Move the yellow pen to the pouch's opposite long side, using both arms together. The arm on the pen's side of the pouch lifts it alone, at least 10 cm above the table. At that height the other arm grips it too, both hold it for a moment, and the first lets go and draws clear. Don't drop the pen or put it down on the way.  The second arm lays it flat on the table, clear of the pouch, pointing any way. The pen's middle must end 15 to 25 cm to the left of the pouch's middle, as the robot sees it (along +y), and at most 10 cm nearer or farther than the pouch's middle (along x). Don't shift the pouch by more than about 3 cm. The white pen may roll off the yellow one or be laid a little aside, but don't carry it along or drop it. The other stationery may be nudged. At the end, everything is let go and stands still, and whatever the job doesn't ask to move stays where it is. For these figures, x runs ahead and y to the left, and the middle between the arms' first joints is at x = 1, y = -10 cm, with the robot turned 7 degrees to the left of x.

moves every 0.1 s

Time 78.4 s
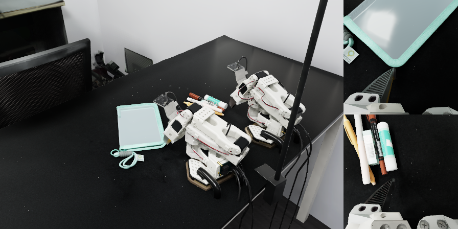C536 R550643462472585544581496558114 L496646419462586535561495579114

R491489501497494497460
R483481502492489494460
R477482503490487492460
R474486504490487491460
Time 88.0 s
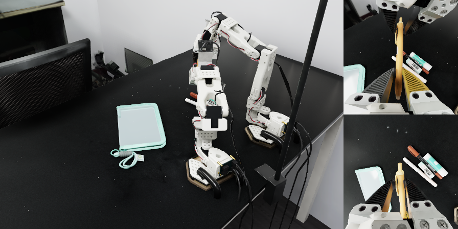C536 R521613469473593523596528499013 L521617452499560580600502499009

L499500500500499500492
L499500500500499500492
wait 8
R499500501500501500521
R498499501500500500521
R499496501502500502517
R499490501504501505500
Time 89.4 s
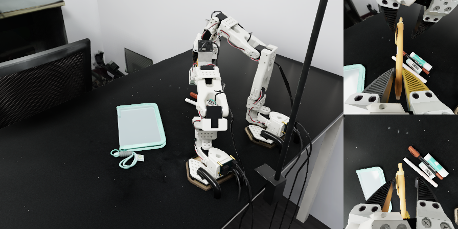C536 R521612469471593524595530499033 L521617452499560580600502500009

R502483504507503509500
R505476508510505512500
R510477513512506513500 L488503493499493499492
R512481517514507512500 L474506486499485499492
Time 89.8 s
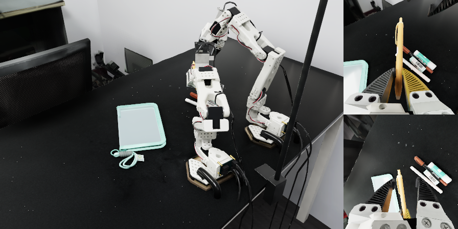C536 R524604473460582540589545497033 L517618451493562578600501508009

R514484517515506510500 L470506484499482500492
R515485517515506508500 L472507484499483499492
R509490510509504504500 L473506485499482499492
R502497503503500501500 L474506485500482499492
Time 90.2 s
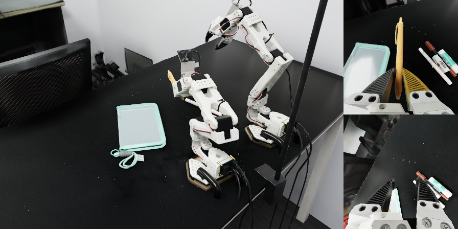C536 R529599478456572554585553498033 L504621444473563573594500534009

L474506485500482499492
L474506486499483499492
L474506486499483499492
L474506485499482499492
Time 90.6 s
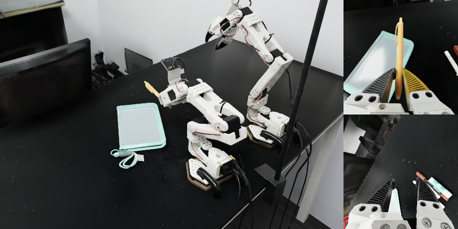C536 R529599478456571554585553499033 L492624437456565562581499558009

L473505485500482499492
L473507486500483499492
L472508485499483499492
L472508484499482498492
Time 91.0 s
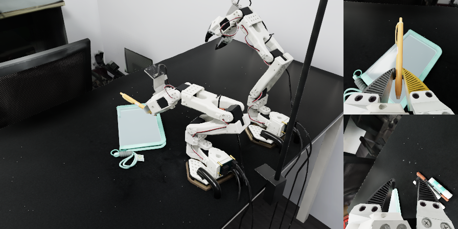C536 R529599478456571554585553499033 L480628430442566548563498578009

L471507484499483498492
L470507484499484498492
L478502489500489500492
L479502490500490500492
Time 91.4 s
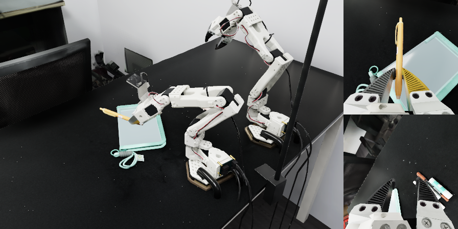C536 R529599478456571555584553499033 L470631423436569534545498589009

L472504487500488500492
L474505486500489499492
L473504487500490500492
L469504485501489500492
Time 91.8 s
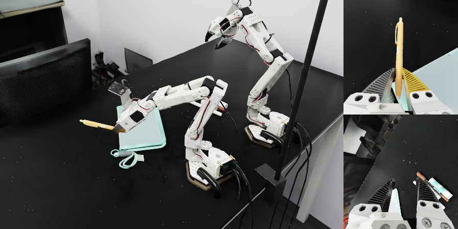C536 R529599478456571555584553499033 L459634416433571523530497595009

L468505484501489500492
L469508485500491500492
L472511487500493500492
L476511489500494500492
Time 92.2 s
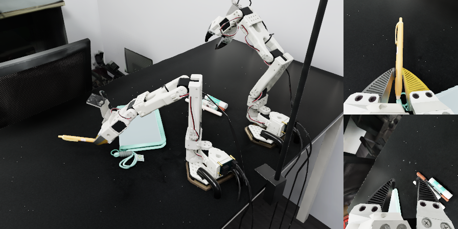C536 R529599478456571555584553499033 L448639410433573514517497599009

L483507492500496500492
L490508496
L493511499500499502492
L495511499
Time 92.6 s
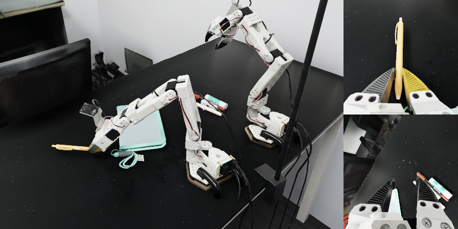C536 R529599478456571555585553499033 L444644408433573512513497599009

L495507498
L496506499500499501492
L496505499
L496504499
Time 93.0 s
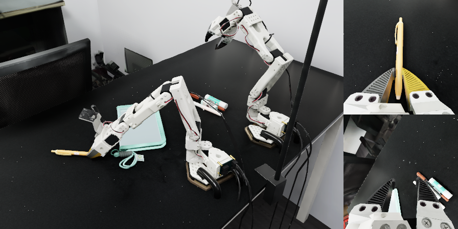C536 R529599478456571555585553499033 L443648407433573511512497599009

L496504499
L496504499
L496502499501499502492
L498501500
